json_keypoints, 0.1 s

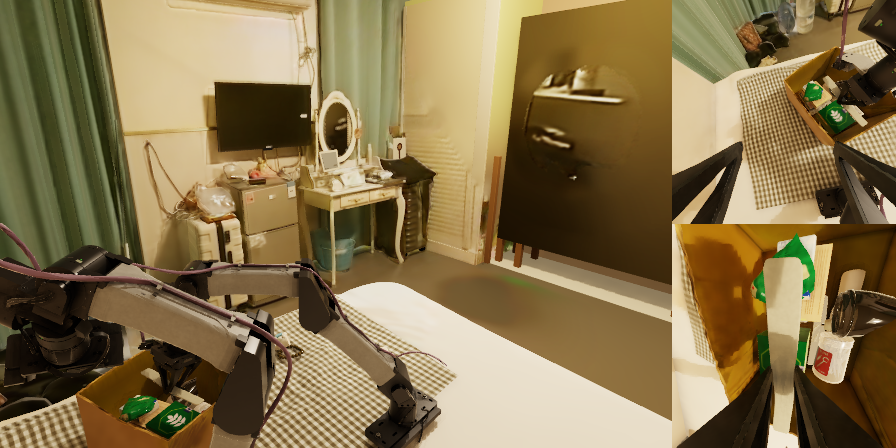R 310 170 170, 0 33 -94, 31 -90 -31, 20. L 230 340 361, 65 -6 -76, -25 -96 -13, 89. Camera -439 409 772, 68 -66 -32, -69 -72 0
{"right": {"points": [310.1, 130.7, 283.6, 304.1, 188.1, 176.6, 316.4, 152.7, 164.2]}, "left": {"points": [152.2, 347.7, 452.6, 216.4, 287.7, 354.2, 243.5, 392.7, 368.7]}}

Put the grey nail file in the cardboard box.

{"right": {"points": [315.2, 141.4, 258.9, 308.1, 192.6, 149.3, 318.6, 161.6, 139.4]}, "left": {"points": [152.2, 347.8, 452.6, 216.3, 287.6, 354.3, 243.5, 392.8, 368.7]}}
